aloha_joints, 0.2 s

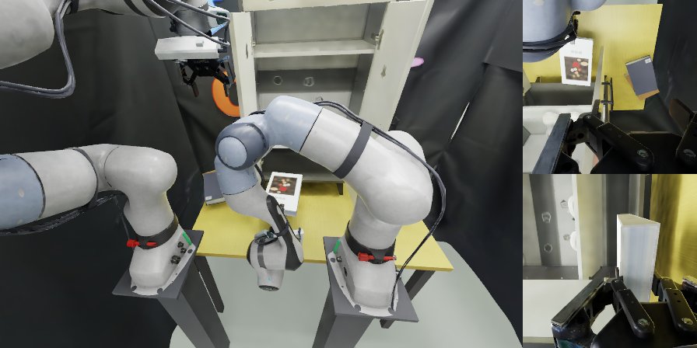R joints 72 70 10 -128 -96 75 106, 288 -64 166, 99 -10 6, 6 -1 -100, 38. L joints -9 -65 -21 -145 -12 97 -20, 233 138 687, 27 2 -96, 0 100 2, 88. Camera -382 -82 862, 80 12 -59, 11 -99 -6
[-0.150, -1.138, -0.359, -2.532, -0.213, 1.691, -0.347, 1.00, 1.250, 1.223, 0.175, -2.232, -1.671, 1.311, 1.849, 0.43]

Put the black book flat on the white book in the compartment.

[-0.133, -1.021, -0.375, -2.415, -0.232, 1.669, -0.375, 1.00, 1.250, 1.223, 0.175, -2.232, -1.671, 1.311, 1.849, 0.00]
